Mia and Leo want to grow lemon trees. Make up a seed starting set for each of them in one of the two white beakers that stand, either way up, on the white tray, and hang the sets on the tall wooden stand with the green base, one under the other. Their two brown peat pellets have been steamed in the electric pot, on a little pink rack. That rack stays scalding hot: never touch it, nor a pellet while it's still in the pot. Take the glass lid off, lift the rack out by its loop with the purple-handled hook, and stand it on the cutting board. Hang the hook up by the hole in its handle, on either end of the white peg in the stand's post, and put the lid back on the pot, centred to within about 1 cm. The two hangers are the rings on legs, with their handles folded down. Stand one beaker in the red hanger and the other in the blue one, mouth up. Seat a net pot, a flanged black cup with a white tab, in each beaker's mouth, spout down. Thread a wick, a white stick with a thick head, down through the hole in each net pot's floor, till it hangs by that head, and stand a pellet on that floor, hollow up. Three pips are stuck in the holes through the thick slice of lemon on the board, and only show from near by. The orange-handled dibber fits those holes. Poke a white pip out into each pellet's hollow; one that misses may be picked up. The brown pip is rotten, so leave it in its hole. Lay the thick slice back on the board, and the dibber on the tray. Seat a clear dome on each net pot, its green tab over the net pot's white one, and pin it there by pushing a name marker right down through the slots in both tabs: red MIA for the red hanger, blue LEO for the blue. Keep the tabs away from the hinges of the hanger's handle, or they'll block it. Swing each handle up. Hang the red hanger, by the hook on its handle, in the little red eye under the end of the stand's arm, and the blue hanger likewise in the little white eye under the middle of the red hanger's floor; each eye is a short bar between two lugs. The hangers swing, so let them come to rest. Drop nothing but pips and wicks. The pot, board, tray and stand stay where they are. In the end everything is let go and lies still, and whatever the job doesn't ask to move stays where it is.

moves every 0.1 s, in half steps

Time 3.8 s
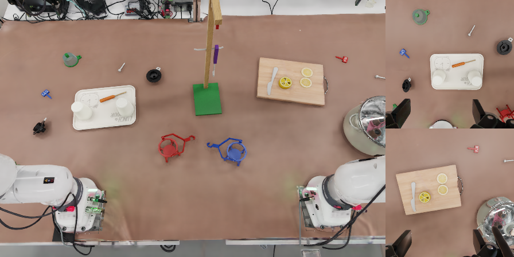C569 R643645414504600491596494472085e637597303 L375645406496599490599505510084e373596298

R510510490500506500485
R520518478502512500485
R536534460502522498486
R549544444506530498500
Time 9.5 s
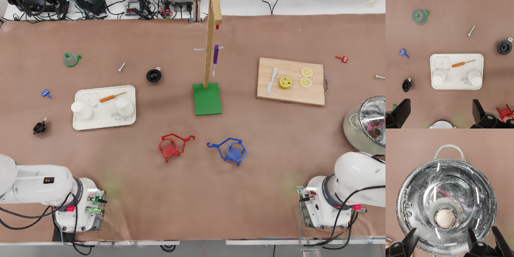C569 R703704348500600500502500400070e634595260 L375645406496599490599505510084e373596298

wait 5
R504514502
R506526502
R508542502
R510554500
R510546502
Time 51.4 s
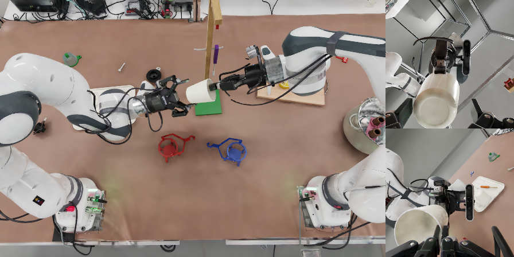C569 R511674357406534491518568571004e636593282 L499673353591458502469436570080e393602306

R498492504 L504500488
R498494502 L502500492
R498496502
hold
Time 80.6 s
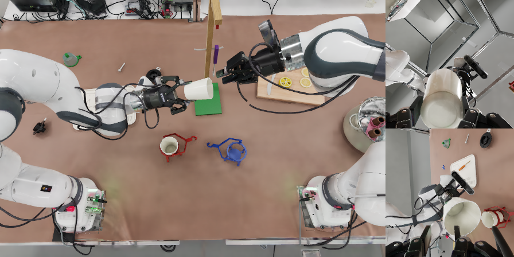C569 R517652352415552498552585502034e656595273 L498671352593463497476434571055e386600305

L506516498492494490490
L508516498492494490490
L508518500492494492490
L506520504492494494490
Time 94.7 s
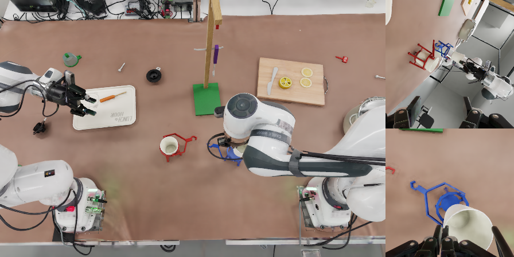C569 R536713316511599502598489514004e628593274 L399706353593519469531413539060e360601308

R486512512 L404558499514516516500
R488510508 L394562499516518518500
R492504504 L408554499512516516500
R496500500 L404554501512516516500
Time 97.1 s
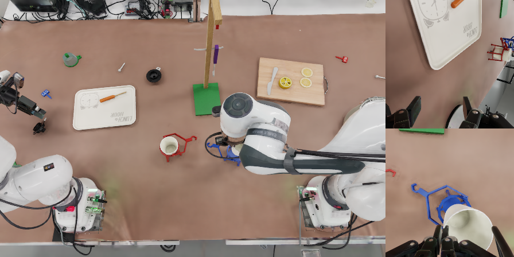C569 R534714317512599502598488514003e626593275 L331732355572562469563423491060e345610317

L390550493512518514500
L382552495514520516500
L398546493510518514500
L404544491508516512500
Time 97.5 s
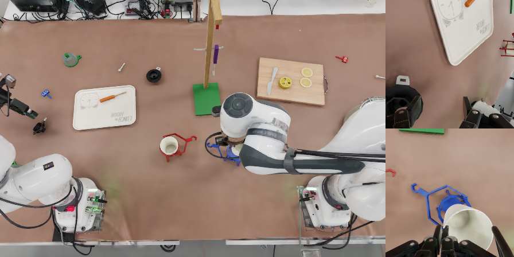C569 R534714317512599502598488514003e626593275 L319736356568568472566427482060e342612318

L412542493506516512500
L414540491506516512500
L420538491504516510500
L428534489504514510500
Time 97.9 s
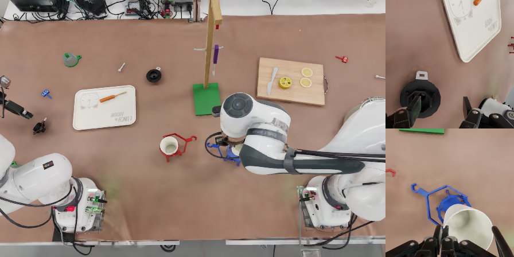C569 R534714317512599502598488514003e626593275 L312739356565571474567430477060e340614319

L436532489502514508500
L440530489500514508500
L444528487500514508500
L444528487500512510500
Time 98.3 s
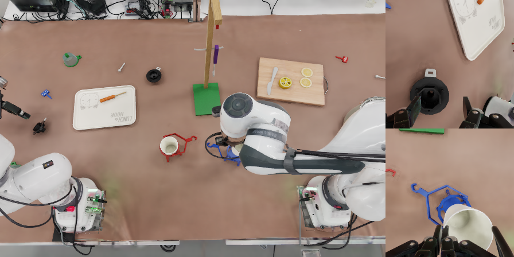C569 R534714317512599502598488514003e626593275 L308740357564573475568431474060e338615320

L446528487500512510500
L446528487500512508500
L452526486498512508500
L456524486496512508500
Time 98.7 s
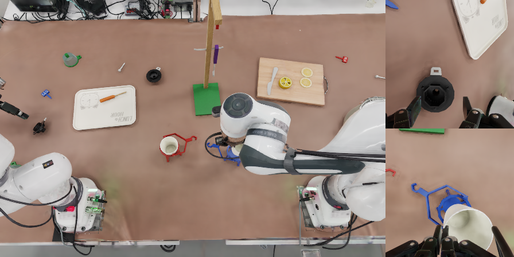C569 R534714317512599502598488514003e626593275 L306741357563574476568433472060e338615320

L462524486496512508500
L464522488496512506500
L464522488496510506500
L464522488496510506500
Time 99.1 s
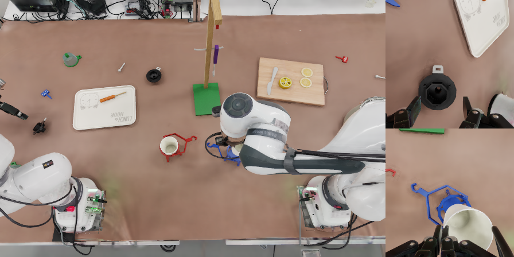C569 R534714317512599502598488514003e626593275 L304741356562574475569433471060e337616320

L470520490496508506500
L480514494498506504500
L490506496
hold
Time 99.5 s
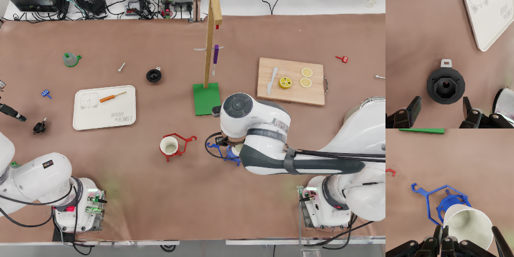C569 R534714317512599502598488514003e626593275 L301744355559575472569434470060e336618322

L500496500
L502494500
L504496498
L504496498
L504496498
L504496498
L504496498
L504496498
L504496498
R498510500500498500497 L504496498
R498522500502496498497 L504496498
R498530500504496498497 L504496498
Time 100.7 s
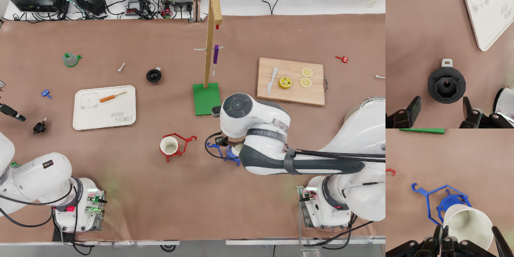C569 R534714317512599501598488514003e626593276 L301744355559575472569434470060e336618322

R498538500506494498497 L504496498
R496540504506494500497 L504498498
R496540504506496500497 L504498498
R496540504 L504500498
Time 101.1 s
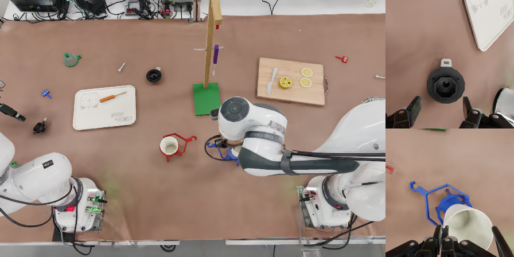C569 R534718316514599502598486516003e624594277 L301743355559575472569434470060e336618321

R496538506
R496538504
R496538504
R496538504
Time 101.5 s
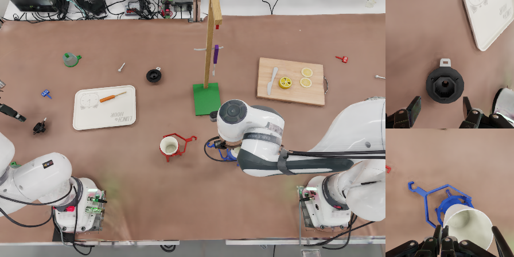C569 R534721316514599502598486517003e622594279 L301743355559575472569434470060e336617321

R498538504506500502497
R498544504
R498550504
R498554504
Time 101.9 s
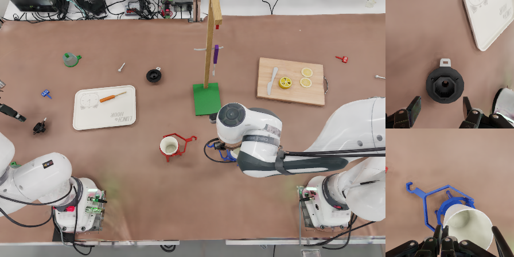C569 R534726316514599503598486516003e620594281 L301743355559575472569434470060e336617321

R496554504
R496546502
R496540502
R498534504
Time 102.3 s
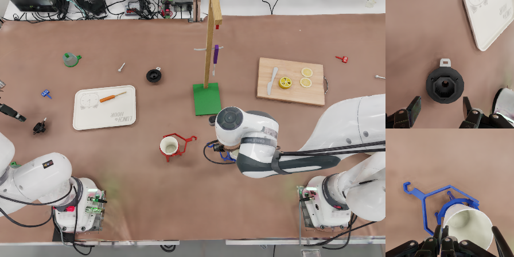C569 R534731316515599502598485516003e617595284 L301743355559575472569434470060e336617321

R498530504
R498530504
R500530504
R500530504
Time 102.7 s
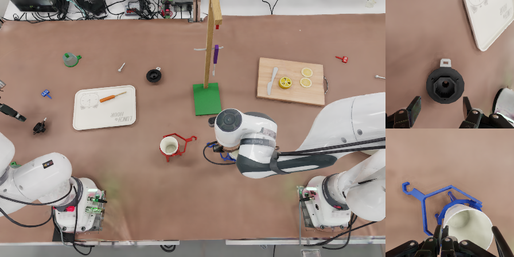C569 R534733316515599503598485516003e615596285 L301744355559575472569434470060e336617321

R500524504
R500520504
R500516506
R500514506
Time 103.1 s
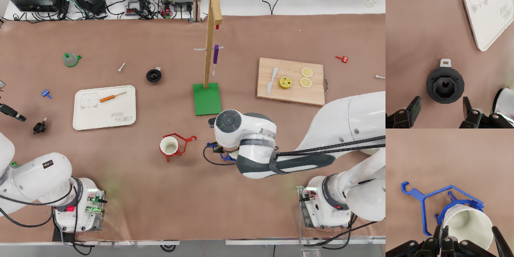C569 R534735316515599503598485516003e615596286 L301744355559575472569434470060e336617321

R500514506
R500514506
R500512504
R502508502
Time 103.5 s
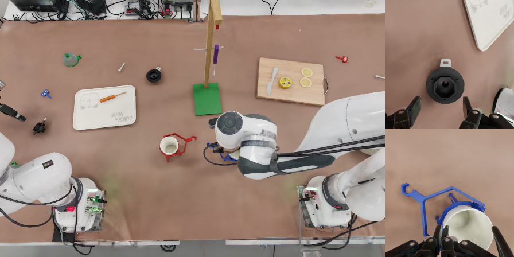C569 R534736317513599504598486516003e614596286 L301744355559575472569434470060e336617321

hold
hold
hold
hold
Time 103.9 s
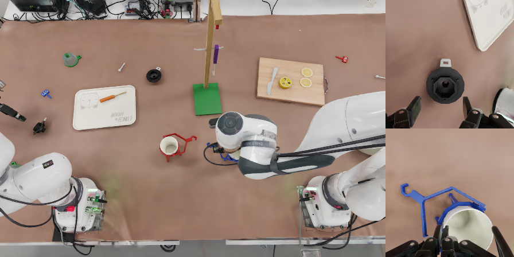C569 R534736317513599504598486516003e614596287 L301744355559575472569434470060e336617321

R500498502500500502517 L510510496
R500498502500500502517 L518522490502500498500
R500486500500500502517 L528532484
R502472500500500500507 L536538482504502496500
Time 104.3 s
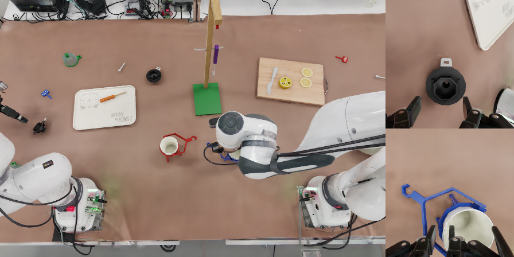C569 R534736317512599504598487516020e615596286 L303746353559575471569434470060e337617321

R502456498 L534534486504502496500
R502442498 L530526492506502496500
R504440496 L524518498
R506440492 L520514500
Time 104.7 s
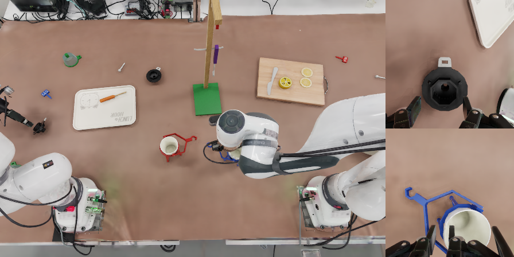C569 R533732318512599506598488515020e617595284 L306751351559575471568434468060e337618322

R506446490 L520512502
R506452488494498498500 L518510502
R506458488494496498500 L518510504
R506466488494496498500 L520510504504498498500
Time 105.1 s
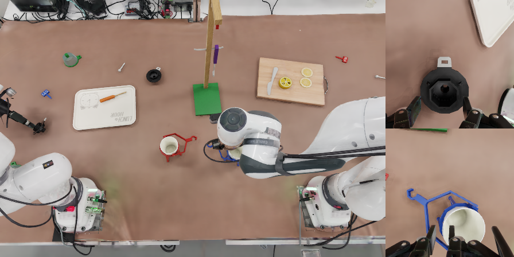C569 R533728319512599507598488514020e619595282 L307752350559575470568434468060e337618322

R504472486492496498500 L520512504504498498500
R504476486492496498500 L522514504504496496500
R504478486492496498500 L520510504504496496500
R504478486494496496500 L516506506506496496500
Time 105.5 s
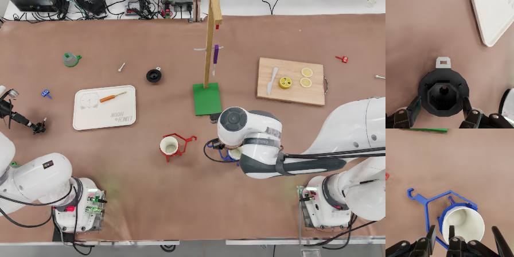C569 R534728318512599507598487514020e619594281 L309754349559575470568434468060e337618322

R504478486494496496500 L512504510506496496500
R502478488494496498500 L512502512506496496500
R500484492 L512502512506496496500
R502492494 L512502512506496496500
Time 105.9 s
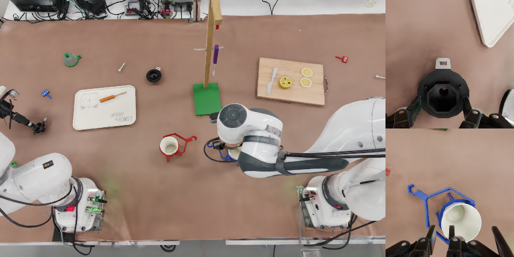C569 R534725317513599504598487516020e620594280 L309754350559575470568434468060e337618322

R502500496 L510502510504496498500
R502504496 L506500506
R502504498
R502504500
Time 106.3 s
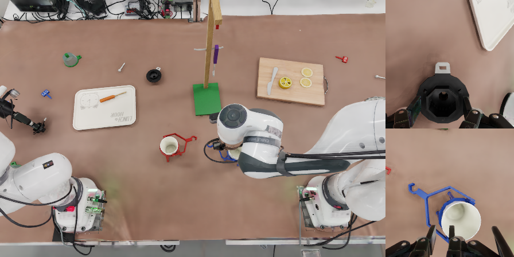C569 R534724317513599504598487517020e621594280 L310754351560575472568434468060e337618322

R502504502
R502504502
R502504500
R500504500
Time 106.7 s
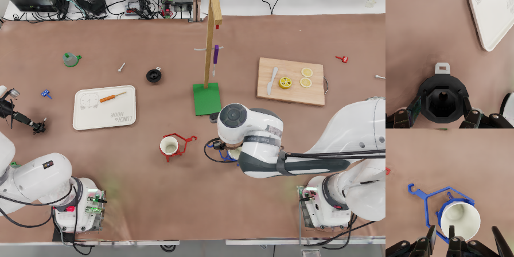C569 R534725317513599504598487517020e621594280 L310754351560575472568434468060e337617322

R500504500
hold
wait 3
L498500500500500500460
L498500500500500500460
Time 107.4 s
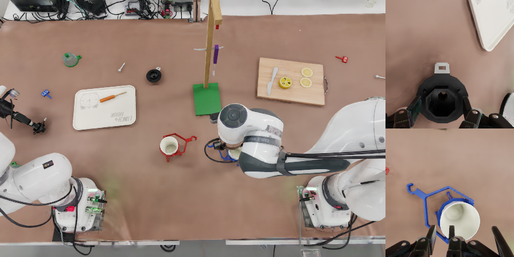C569 R534725317513599504598486517020e621594280 L310754351560575473568434468052e337617322

L500500500500500500460
L500500500500500500460
L500500500500502500460
L500500500500502500460
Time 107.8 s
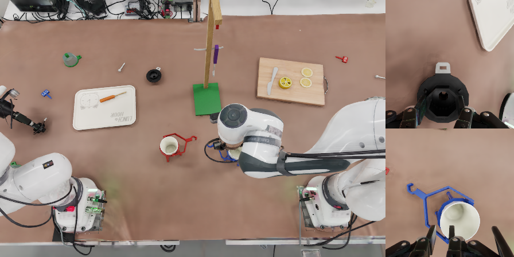C569 R534725317513599504598487517020e621594280 L310754351560575473568434468044e337617322

hold
hold
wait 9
R512496508498508500525 L498484498
R524494514494514500525 L498468498
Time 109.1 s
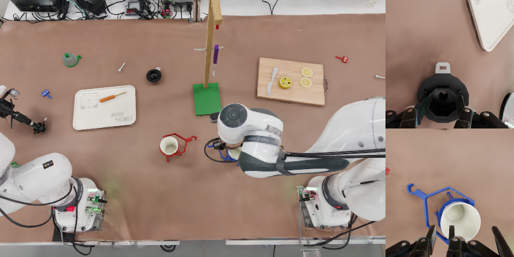C569 R534725317513599503598487515026e621594280 L310754351560575473568434467044e338617321

R546490528486524500525 L506442496
R564482539480532500513 L516420492500502502490
R574474549478534500500 L540410482500506504490
R573468553480534500500 L558410477500508508490
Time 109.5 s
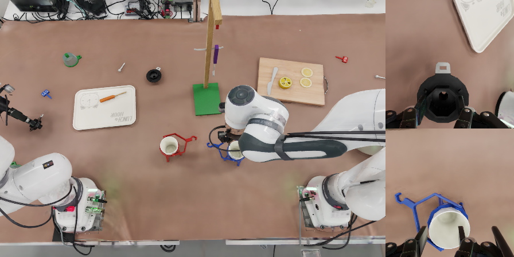C569 R541725324511599491599489501046e622594282 L311745352559577474568436464044e341612316

R568464545484530500500 L570418473498508510490
R558462539484528502500 L582428471498508512490
R552462536484526502500 L586438471498508514490
R548462538482528504500 L588444473500508516490
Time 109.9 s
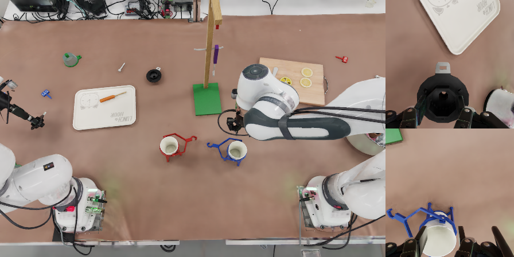C569 R548723332508598481598489486046e624594283 L322734350555579473568439459044e350602306

R536466528486520502500 L564462477498504514490
R530464532486520504500 L564464477500504514490
R526462534484522504500 L568466477500504514490
R526460542482524504500 L578464475500506516490
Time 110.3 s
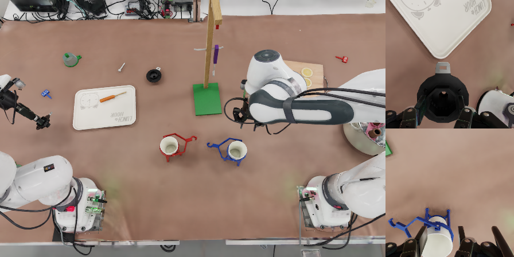C569 R553720338503597474596490475046e626594284 L333729347550582472568443455044e357597296

R520464534486518504500 L562472481500504514490
R516466538486520506500 L566470481502504514490
R512468540484522506500 L568470479502504514490
R514468548480524508500 L578470477504506516490
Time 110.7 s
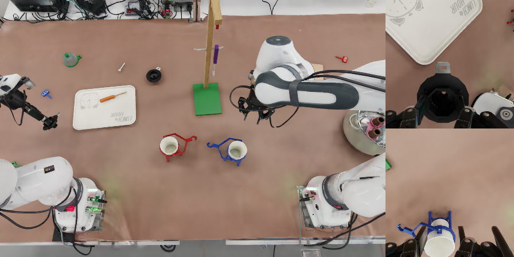C569 R556717344497595469593492465046e627594286 L344725345546584472568446451044e363594286

R510474540482518506500 L560476483502504514490
R506476544482518506500 L566474481504504516490
R502476548482522508500 L568474481504504516490
R499472554480524508500 L580474479504504516490
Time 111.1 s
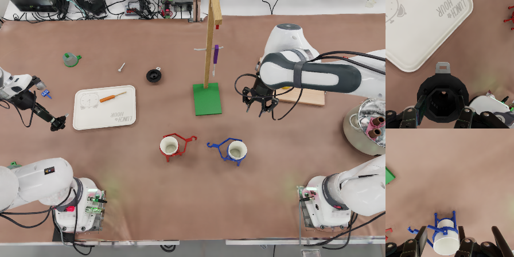C569 R558714351489593464589493454046e626594289 L355722343541587472569451446044e369593275

R502476542484518506500 L562478483504502514490
R500474546484518508500 L566478485506502514490
R496474548482522510500 L572478485506502512490
R493470554482524512500 L586478485506504512490
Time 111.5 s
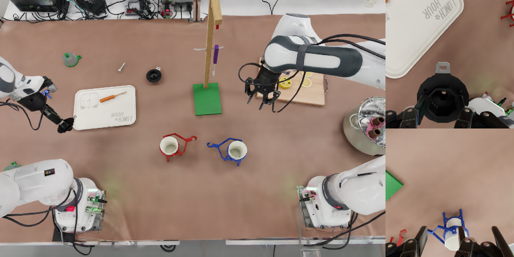C569 R558712359481590461583493445046e626595294 L364720340535590472568456442044e373593265

R496474544484518510500 L572480491506502510490
R496474546484520510500 L578480493508500508490
R490472548484520512500 L586478493510500506490
R489468556482524514500 L600478491510500506490
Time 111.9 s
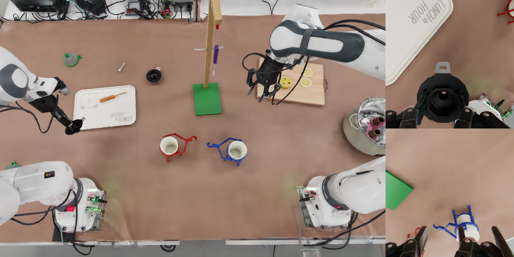C569 R558709366472587459577495436046e625596298 L374718338528592473567461437044e376595256

R492472544486518510500 L582480495508498506490
R490472548486520510500 L586480493510498506490
R484470550484522512500 L590480493510500504490
R481466554484526514500 L602480489510500504490
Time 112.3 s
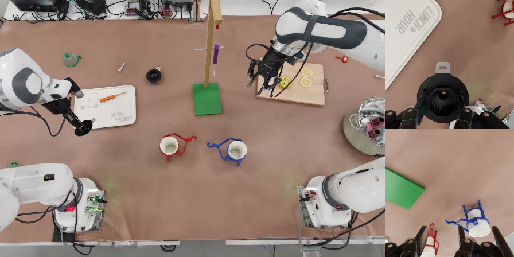C569 R557707374462583459570497428046e625597302 L385717336524594475566466434044e377597248

R486472544486520510500 L584482491508500504490
R486472546486522510500 L586482491510500504490
R480468548484524512500 L592482491510500504490
R473464554482528514500 L604482489510500504490
